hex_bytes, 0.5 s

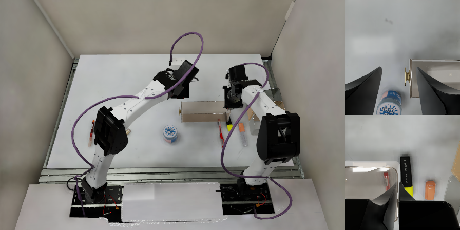R 262 838 532, 1 91 42, 100 -1 -1, 2. L 16 762 560, 1 74 67, 100 -1 -1, 51. Camera 929, 0 86 50, 100 0 0

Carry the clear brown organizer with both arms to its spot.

80683987184181C7BDFFF83E8EE81780C81880A5D8
